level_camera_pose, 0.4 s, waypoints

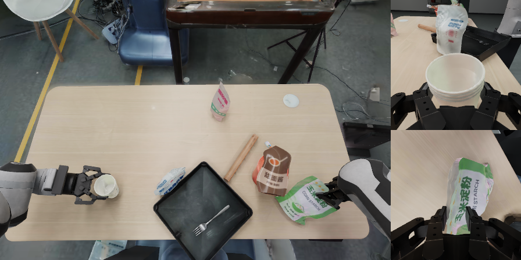R 434 754 88, -22 97 6, -65 -10 -75, 29. L -333 816 112, 92 39 -3, -2 -3 -100, 66. Camera 903, 0 92 39, 100 0 0
R608689272478597506435490425029 L417704278592539497498497400066

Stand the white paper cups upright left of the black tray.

R608690273478597505436489424055 L417709270591541499499500400066
